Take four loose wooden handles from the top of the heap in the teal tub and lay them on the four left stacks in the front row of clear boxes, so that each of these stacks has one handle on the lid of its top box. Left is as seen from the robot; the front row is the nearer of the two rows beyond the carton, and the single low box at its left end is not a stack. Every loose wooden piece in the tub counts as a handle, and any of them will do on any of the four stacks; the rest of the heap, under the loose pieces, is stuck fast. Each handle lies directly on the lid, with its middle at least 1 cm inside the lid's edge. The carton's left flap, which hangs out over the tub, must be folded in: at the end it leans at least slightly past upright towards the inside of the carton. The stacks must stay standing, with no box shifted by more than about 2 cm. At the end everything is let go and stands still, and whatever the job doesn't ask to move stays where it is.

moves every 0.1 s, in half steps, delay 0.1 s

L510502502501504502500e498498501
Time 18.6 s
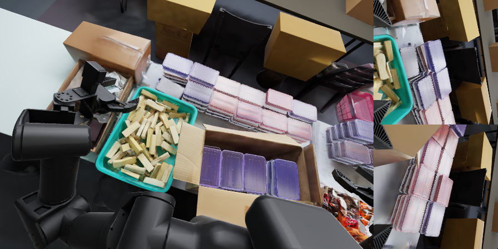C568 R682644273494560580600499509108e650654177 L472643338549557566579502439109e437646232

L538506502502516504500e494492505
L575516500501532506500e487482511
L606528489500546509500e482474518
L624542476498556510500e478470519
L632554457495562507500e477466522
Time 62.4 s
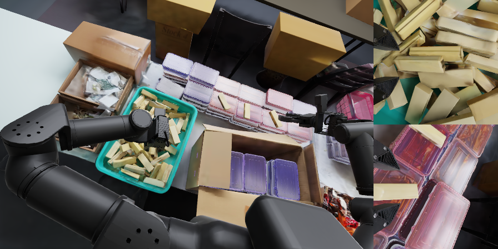C568 R668688344477584549595509529055e667618234 L492709293486598489599514501046e433606270

L495542498
L496528497
L500512500501502502460
L500506500501502502460
L502502499500502500465
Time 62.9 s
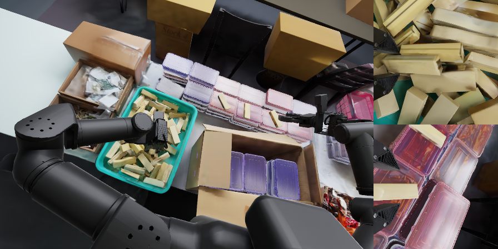C568 R668688344477584549595509529055e667618234 L490716293485598488599515501029e435608272

L502502499500502500479
L502502499500502500479
L502502499500500500479
L508466498
L513428500
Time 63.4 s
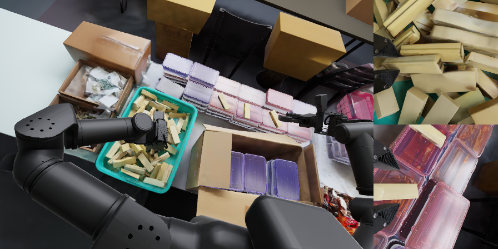C568 R668688344477584549595509529055e667618234 L490715292485598488599515501020e435607272

L519408507502502499483
L518404509502502499483
L512442507504500498483
L506482508
hold
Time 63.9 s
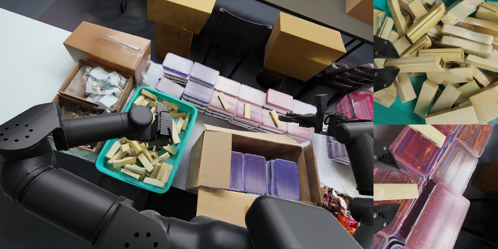C568 R668688344477584549595509529055e667618234 L494697292485598488599515500017e432604268

hold
hold
L501500511e503500505
L505500538505494502490e510500515
L515500573512488501490e522502532
L526496605516482501490e533504546
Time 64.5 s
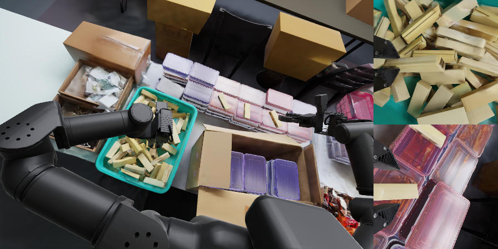C568 R668688344477584549595509529055e667618234 L494697298485598491599516504017e434604271

L537490633521476501490e543506557
L554482654525472497490e555510564
L570474666526468494490e566514568
L587466669525462488490e577520569
L603460664524458482490e587524565
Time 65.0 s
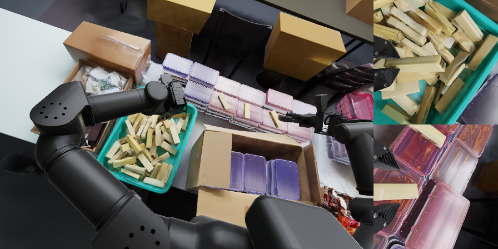C568 R668688344477584549595509529055e667618234 L506692336487599508594510533017e446606285

L611460653522456476490e593530560
L616462635516454473490e600534552
L612468615508450470490e605538543
L609480590501448466490e605538534
L602496564494448465490e602540522
